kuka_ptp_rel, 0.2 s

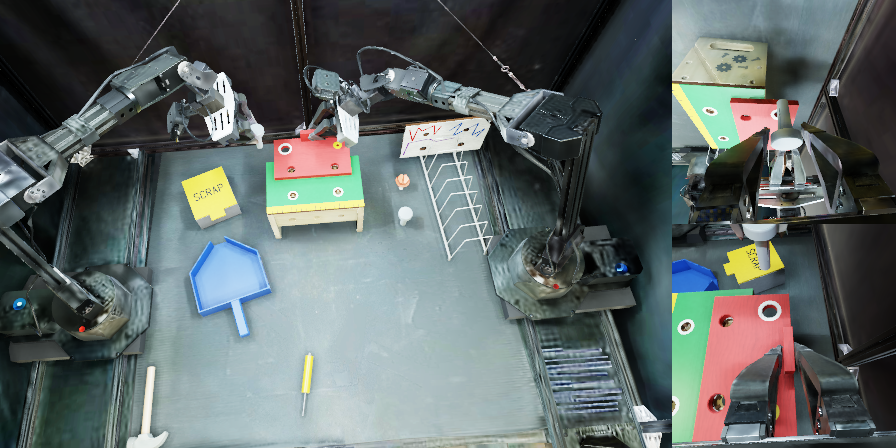R joints -48 20 3 60 43 -83, 319 -6 164, -1 79 -62, 100 -1 -3, 10. L joints 48 8 0 -16 66 -136, 299 112 210, 3 -38 -92, 99 13 -2, 32. Camera -287 -20 983, 42 -2 -91, -9 -100 -2

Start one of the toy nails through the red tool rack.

R: GRIP(0.0)
L: PTP_REL {A1 -2.84, A2 0.54, A3 -1.03, A4 0.26, A5 0.20, A6 -1.05}
L: GRIP(0.0)
